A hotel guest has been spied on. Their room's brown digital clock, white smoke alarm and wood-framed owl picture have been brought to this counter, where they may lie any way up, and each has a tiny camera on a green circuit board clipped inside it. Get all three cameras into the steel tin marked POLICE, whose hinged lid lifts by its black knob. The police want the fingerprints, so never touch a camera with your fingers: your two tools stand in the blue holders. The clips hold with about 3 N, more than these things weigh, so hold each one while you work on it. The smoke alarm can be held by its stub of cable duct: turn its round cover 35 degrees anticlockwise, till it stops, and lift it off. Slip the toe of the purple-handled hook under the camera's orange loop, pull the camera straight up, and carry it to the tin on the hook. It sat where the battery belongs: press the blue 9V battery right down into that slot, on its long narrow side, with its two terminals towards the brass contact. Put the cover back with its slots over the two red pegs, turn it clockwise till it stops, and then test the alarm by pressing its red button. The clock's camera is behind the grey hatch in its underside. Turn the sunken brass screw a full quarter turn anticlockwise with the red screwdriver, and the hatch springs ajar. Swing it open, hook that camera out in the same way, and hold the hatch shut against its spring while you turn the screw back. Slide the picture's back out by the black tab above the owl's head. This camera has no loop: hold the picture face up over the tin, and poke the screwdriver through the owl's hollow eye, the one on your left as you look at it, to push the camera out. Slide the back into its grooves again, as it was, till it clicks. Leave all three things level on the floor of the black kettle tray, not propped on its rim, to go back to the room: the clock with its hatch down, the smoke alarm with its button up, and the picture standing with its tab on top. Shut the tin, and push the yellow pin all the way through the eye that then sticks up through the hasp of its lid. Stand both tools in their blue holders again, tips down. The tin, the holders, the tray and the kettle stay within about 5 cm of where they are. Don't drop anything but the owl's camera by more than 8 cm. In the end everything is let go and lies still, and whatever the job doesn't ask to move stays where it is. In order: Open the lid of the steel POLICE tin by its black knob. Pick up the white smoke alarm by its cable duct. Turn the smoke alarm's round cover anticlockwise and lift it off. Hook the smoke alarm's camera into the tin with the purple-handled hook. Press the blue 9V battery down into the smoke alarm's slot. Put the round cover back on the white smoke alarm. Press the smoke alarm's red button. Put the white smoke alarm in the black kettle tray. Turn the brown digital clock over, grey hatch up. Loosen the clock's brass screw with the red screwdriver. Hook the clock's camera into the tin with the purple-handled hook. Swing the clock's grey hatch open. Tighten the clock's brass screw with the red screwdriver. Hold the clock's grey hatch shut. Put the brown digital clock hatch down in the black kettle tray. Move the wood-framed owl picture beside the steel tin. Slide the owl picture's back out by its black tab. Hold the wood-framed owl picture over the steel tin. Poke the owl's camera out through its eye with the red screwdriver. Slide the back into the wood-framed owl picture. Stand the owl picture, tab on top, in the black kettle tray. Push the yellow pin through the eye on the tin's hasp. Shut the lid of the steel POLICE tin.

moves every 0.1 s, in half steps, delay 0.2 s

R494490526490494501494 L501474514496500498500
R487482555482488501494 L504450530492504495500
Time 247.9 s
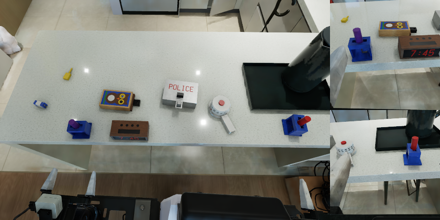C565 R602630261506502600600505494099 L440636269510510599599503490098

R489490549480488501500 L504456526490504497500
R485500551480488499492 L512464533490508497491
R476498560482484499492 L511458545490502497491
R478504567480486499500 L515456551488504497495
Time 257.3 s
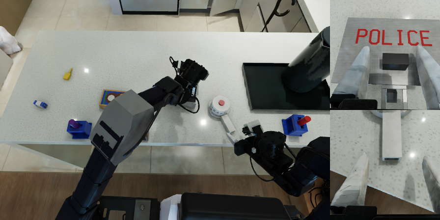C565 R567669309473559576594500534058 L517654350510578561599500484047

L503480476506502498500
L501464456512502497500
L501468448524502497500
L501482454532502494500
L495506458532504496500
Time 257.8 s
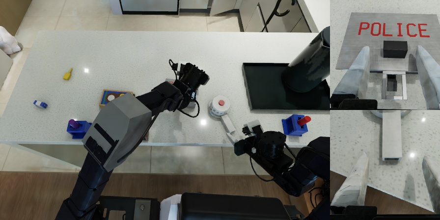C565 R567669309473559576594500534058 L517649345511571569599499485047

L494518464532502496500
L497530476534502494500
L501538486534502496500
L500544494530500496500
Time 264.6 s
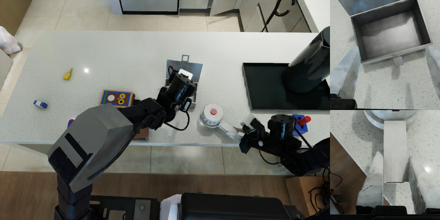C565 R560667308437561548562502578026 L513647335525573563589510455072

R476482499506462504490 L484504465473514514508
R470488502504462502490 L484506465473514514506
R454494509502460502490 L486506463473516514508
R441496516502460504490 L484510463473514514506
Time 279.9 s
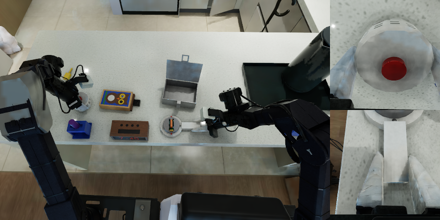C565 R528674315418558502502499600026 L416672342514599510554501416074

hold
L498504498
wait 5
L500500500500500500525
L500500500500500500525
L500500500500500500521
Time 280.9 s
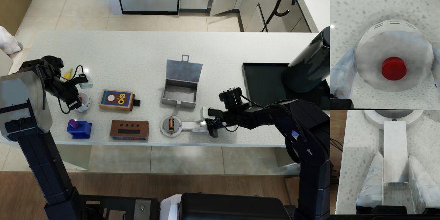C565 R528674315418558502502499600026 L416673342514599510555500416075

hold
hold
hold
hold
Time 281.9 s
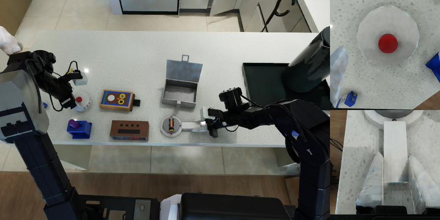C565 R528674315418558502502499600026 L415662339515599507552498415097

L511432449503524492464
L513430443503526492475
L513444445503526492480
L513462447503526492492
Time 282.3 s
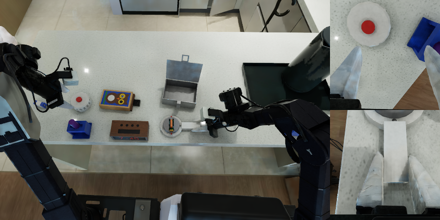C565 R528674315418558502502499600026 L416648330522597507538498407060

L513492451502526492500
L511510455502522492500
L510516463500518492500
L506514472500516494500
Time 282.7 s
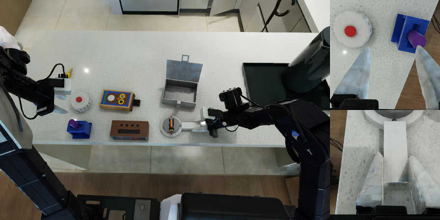C565 R528674315418558502502499600026 L419643320529595504516499401046

L505512480502512496500
L505510482500510496500
L505508484500508496500
L505508486500508496500
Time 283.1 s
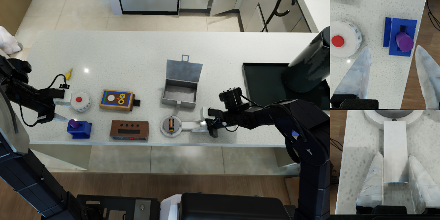C565 R528674315418558502502499600026 L420646316533594501506499400046

L503508486502508498500
L503506488502508498500
L503504490
L502502494
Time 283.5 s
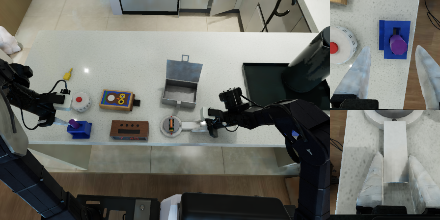C565 R528674315418558502502499600026 L420648313535594500500500400046

L502498498
hold
hold
L506514496
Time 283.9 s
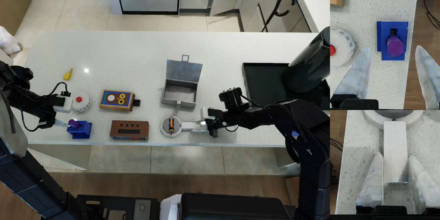C565 R528674315418558502502499600026 L421648313535594499500500400046

L508528496500498498500
L508526494
L506524496
L504522498
L504522496
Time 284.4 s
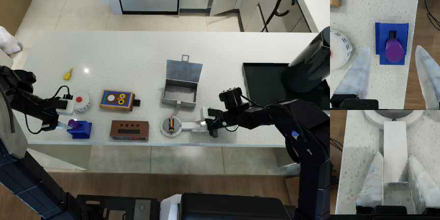C565 R528674315418558502502499600026 L421652312536593501501500400046

L504516498
L504514498
L504514500
L504518500
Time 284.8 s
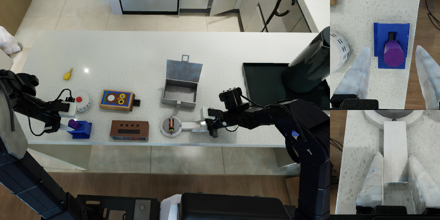C565 R528674315418558502502499600026 L421655312536593501501501400046

L504518500
L504514498
L504508498498500498460
L504504500498500500460
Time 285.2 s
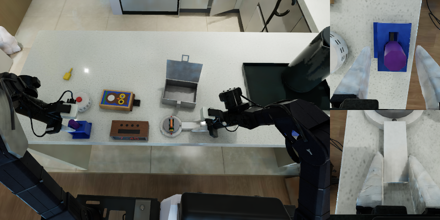C565 R528674315418558502502499600026 L421658312536593501501500400046

L504504500498500500469
L504504500500502500481
L504504500500502500481
L502504500498502500481
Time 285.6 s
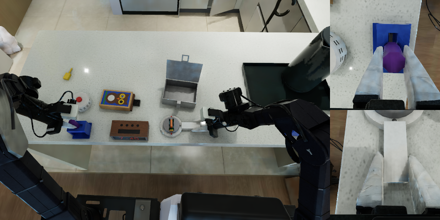C565 R528674315418558502502499600026 L421658312536593501502500400019

L502504500
L502504502
L502502500
hold
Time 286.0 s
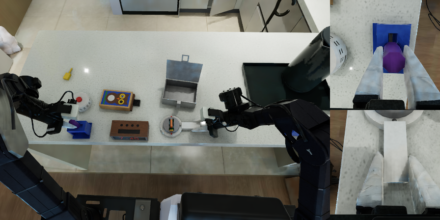C565 R528674315418558502502499600026 L421658312536593501501500400019

hold
L498488502
L494472506
L494456506
L492446506
L492442502506498502490
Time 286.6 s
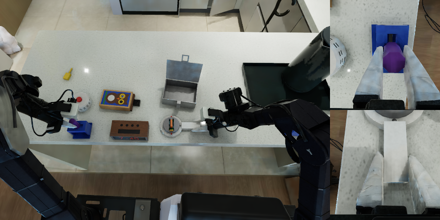C565 R528674315418558502502499600026 L422655312538593497500497400019

L494440502506496502490
L494442500506496504490
L492444500504498504490
L498452500
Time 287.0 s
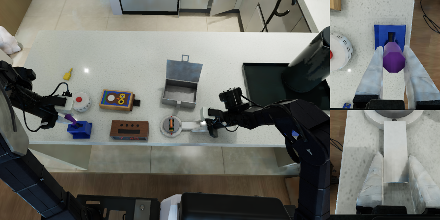C565 R528674315418558502502499600026 L422647312537593498500498400019

L504462504
L526474502
L546480501
L566480500506502502490
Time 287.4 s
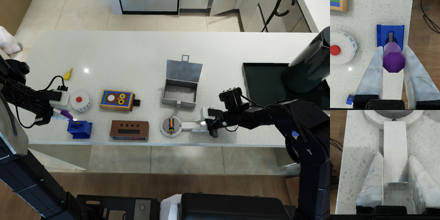C565 R528674315418558502502499600026 L423641313537593498501498400019

L574480497506504502490
L570482498
L570482500
L572484500
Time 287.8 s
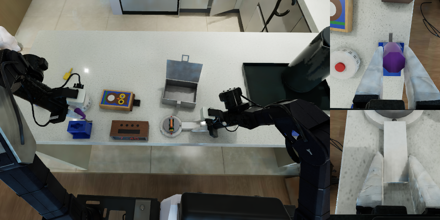C565 R528674315418558502502499600026 L435640314536593498500498400019

L572482500
L572486500
L574488499504504500490
L572490498
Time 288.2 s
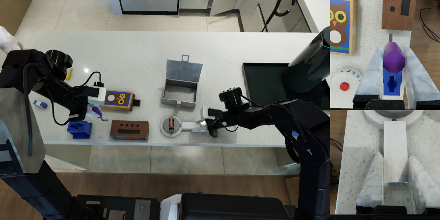C565 R528674315418558502502499600026 L449639314536593499501498400019

L572494500
L572496500
L572498500
L570502500
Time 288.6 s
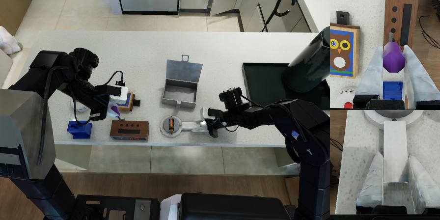C565 R528674315418558502502499600026 L466639315537593498500498400019

L570506502502504500490
L568508500
L570510502
L570508504
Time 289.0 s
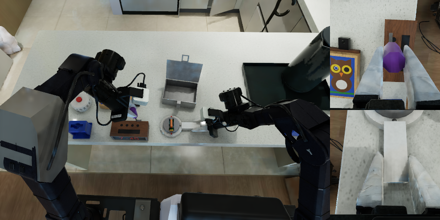C565 R528674315418558502502499600026 L480642315537593497498497400020

L564506504504502500490
L540500504
L532498504
L530498506
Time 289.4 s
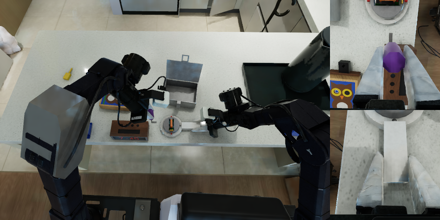C565 R528674315418558502502499600026 L492646315536593496497497400020

L530498506
L524496505
L518494505504500500490
L516492505
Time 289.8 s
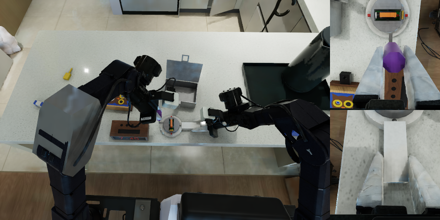C565 R528674315418558502502499600026 L497647315536593496497497400020

L514492505
L512492505
L510492505
L510492505
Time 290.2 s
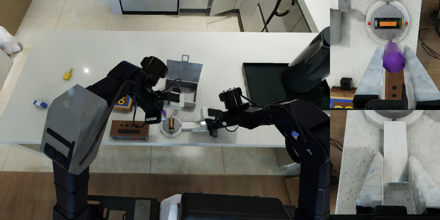C565 R528674315418558502502499600026 L501648315535593496496498400020

L504490506
L500488506
L496486506
L496486506
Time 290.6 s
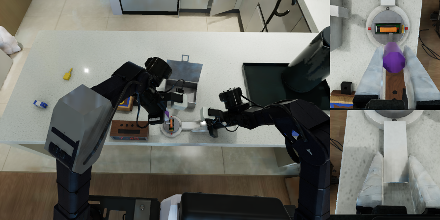C565 R528674315418558502502499600026 L503649315535593496496498400020

L496488504
L496488504
L496490504
L496492502
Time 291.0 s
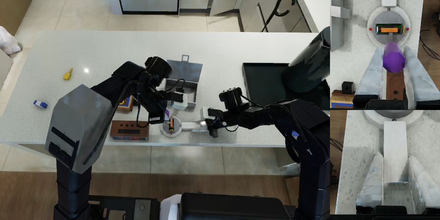C565 R528674315418558502502499600026 L503648315536593497496498400020

L498494502
hold
hold
hold
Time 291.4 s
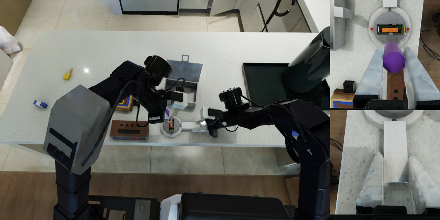C565 R528674315418558502502499600026 L503647316536593498496499400020

L494512502
L492522502500500502490
L492530500
L498530498
L498522498
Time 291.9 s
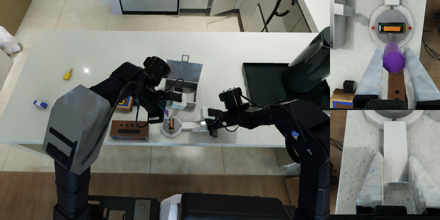C565 R528674315418558502502499600026 L502649316536593499497500400020

L506512498
L512506499
L516506499
L520506497
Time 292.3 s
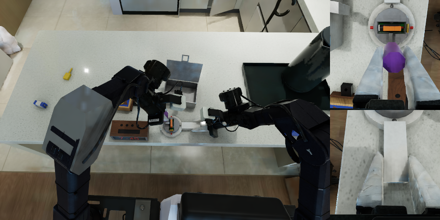C565 R528674315418558502502499600026 L502652316535594499497500400020

L522504497
L522502497
L516502497
L510502497
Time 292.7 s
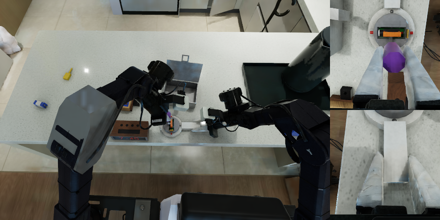C565 R528674315418558502502499600026 L505652316535594499497500400020

L504504498
L504504498
L504504498
L504504498
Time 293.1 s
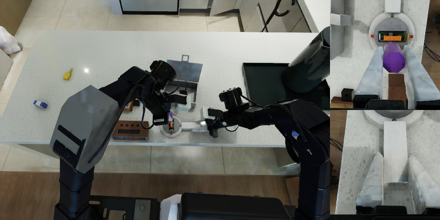C565 R528674315418558502502499600026 L506652316536593499497500400020

L504502498
hold
hold
hold
hold
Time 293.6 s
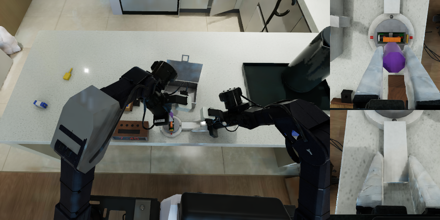C565 R528674315418558502502499600026 L506653316535593498497500400020

L500494498
L500486498
L502478500
L502476502
L502472502
L502464502
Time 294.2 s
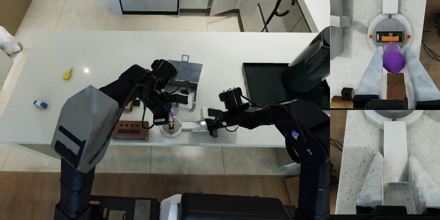C565 R528674315418558502502499600026 L506651316535594498497499400020

L502448502
L502440502
L502460502
L504484504
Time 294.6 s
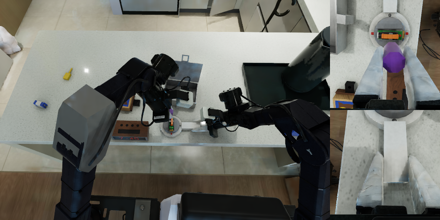C565 R528674315418558502502499600026 L506642315534594498497499400020

hold
hold
hold
hold
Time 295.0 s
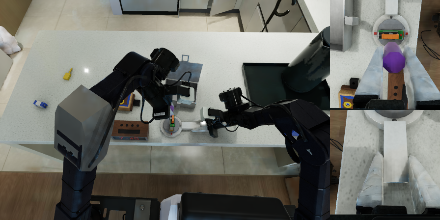C565 R528674315418558502502499600026 L506640316535594499497500400020

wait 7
L499478514502486498490
L500458528504470496490
L502458538508464494490
L502470540508466494490
L502484536508466494490
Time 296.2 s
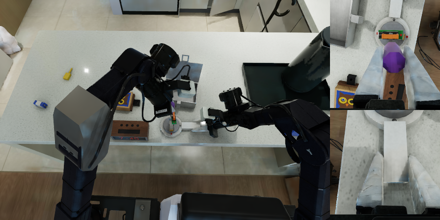C565 R528674315418558502502499600026 L507635319537593505514500401020

L502492538510466493490
L498498534508466494490
L498500534506464496490
L498500534506464496490
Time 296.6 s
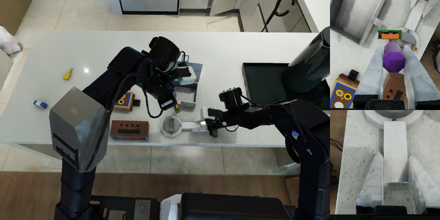C565 R528674315418558502502499600026 L508633325539591517535503406020

L500498536508466494490
L502500534508466496490
L502498532506466496490
L504500532506468494490
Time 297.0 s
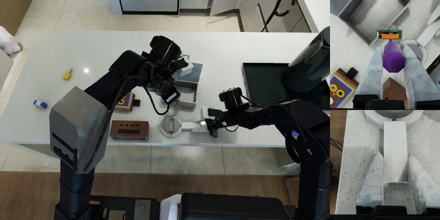C565 R528674315418558502502499600026 L508633333535588532561504421020

L502504536506466496490
L502502536506466496490
L506502534506466496490
L506502536508466494490
